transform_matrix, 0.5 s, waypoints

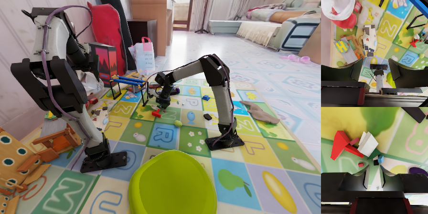R 345 -42 23, 15 32 -94, 99 -7 13, 32. L 270 356 300, 45 2 -89, 3 -100 -1, 87. Camera -300 100 550, 76 -14 -63, -17 -98 0
right matrix: 0.027 0.988 0.149 0.345 0.945 -0.074 0.318 -0.042 0.326 0.132 -0.936 0.023; gripper: 0.032
left matrix: 0.892 0.026 0.451 0.270 0.020 -1.000 0.017 0.356 0.451 -0.006 -0.892 0.300; gripper: 0.087

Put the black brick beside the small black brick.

right matrix: 0.023 0.985 0.169 0.350 0.944 -0.077 0.321 -0.040 0.329 0.152 -0.932 0.019; gripper: 0.031
left matrix: 0.892 0.026 0.451 0.270 0.020 -1.000 0.016 0.355 0.451 -0.005 -0.892 0.300
